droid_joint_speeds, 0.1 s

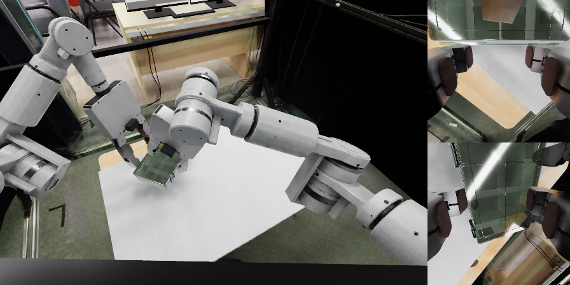R joints 164 -115 19 67 53 -86 107, 498 176 87, 24 35 -91, 36 84 41, 101. L joints -140 -83 124 -86 -51 119 61, 530 269 66, -9 -21 -97, -93 36 1, 101. Torso joints 183. Base. Head 0 50. Camera 60 -1 717, 64 0 -77, 1 -100 1

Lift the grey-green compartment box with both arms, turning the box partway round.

[0.00, 0.00, 0.00, 0.00, 0.00, 0.00, 0.00, 0.00, 0.00, 0.00, 0.00, 0.00, 0.00, 0.00, 0.00, 0.01, 0.000, 0.038, -0.032, 0.06, 0.00, 0.00]
